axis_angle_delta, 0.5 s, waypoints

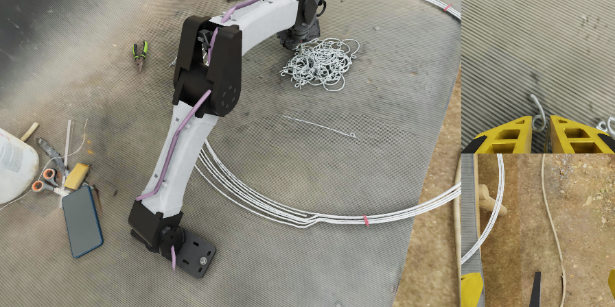R 276 -336 306, 46 0 -89, -1 -100 0, 94. L 619 271 24, 52 34 -78, 54 -84 0, 13. Camera 53 14 568, 29 40 -87, 47 -85 -24

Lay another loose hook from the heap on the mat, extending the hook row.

right position: 0.0 0.0 0.0; rotation: 0.74 -0.29 0.61 0.1
left position: -0.7 1.4 5.6; rotation: -0.21 0.94 -0.28 2.1; gripper: 0.0
